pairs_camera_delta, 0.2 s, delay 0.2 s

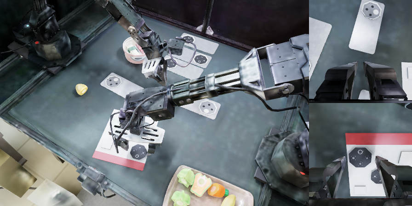R -49 137 715, 0 59 81, -97 -21 16, 58. L 34 -74 834, 43 68 60, -22 72 -66, 10. Camera 683, 0 -59 -81

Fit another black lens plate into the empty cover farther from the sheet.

R: position x=+0 y=+6 z=+8 rotation rx=-0.1 ry=+0.3 rz=-0.2 grip=+1 | L: position x=+0 y=+0 z=+0 rotation rx=+0.0 ry=+0.0 rz=+0.1 grip=-1
